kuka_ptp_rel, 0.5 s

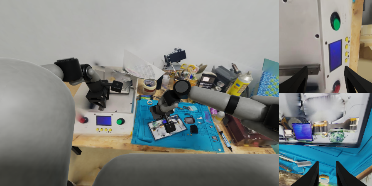R joints -34 33 -57 -102 -81 -51 -62, 446 -41 81, 23 1 -97, -33 94 -7, 22. L joints -39 75 -47 -126 -3 28 -69, 438 222 210, -1 -18 -98, -100 10 0, 50. Torso joints 705. Base. Camera 62 61 652, 70 1 -71, 0 -100 0

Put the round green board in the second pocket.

R: PTP_REL {A1 0.98, A2 -6.97, A3 0.71, A4 9.83, A5 -0.92, A6 -3.28, A7 1.81}
R: GRIP(21.6)
L: GRIP(50.1)
